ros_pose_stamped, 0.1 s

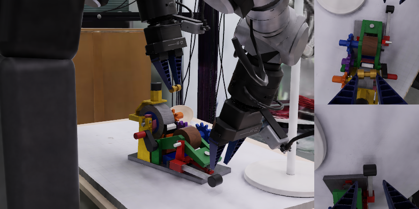R 289 -172 67, -8 29 -95, -96 -28 0, 43. L 285 14 207, 16 -24 -96, -91 -40 -5, 30. Camera -261 -909 385, 47 86 -21, 88 -48 0
right_pose: {position: {x: 0.2894, y: -0.1723, z: 0.0672}, orientation: {x: -0.792, y: 0.591, z: 0.122, w: 0.093}}
right_gripper: {position: 0.0434}
left_pose: {position: {x: 0.2847, y: 0.0144, z: 0.2073}, orientation: {x: 0.827, y: -0.543, z: 0.134, w: 0.059}}
left_gripper: {position: 0.0298}

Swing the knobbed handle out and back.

right_pose: {position: {x: 0.2885, y: -0.1716, z: 0.0673}, orientation: {x: -0.791, y: 0.592, z: 0.123, w: 0.094}}
right_gripper: {position: 0.0436}
left_pose: {position: {x: 0.2875, y: 0.0172, z: 0.2006}, orientation: {x: 0.823, y: -0.558, z: 0.098, w: 0.039}}
left_gripper: {position: 0.0000}
